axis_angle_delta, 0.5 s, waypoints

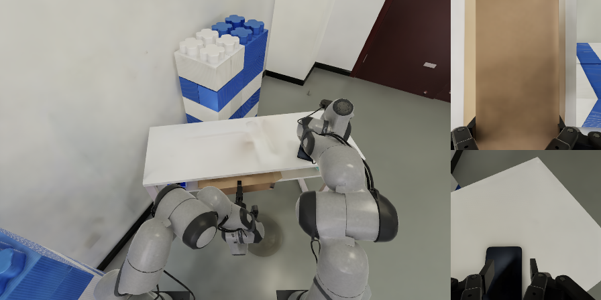R 727 -477 897, 49 -20 -85, -39 -92 0, 49. L 553 -57 656, 100 -5 3, 3 0 -100, 82. Camera -54 8 1706, 63 1 -78, -1 -100 -1

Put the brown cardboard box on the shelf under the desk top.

right position: 0.0 0.0 0.0; rotation: 0.30 0.24 0.92 0.1; gripper: 4.9
left position: 2.2 -0.1 -2.7; rotation: 0.29 0.89 -0.36 1.7; gripper: 4.2
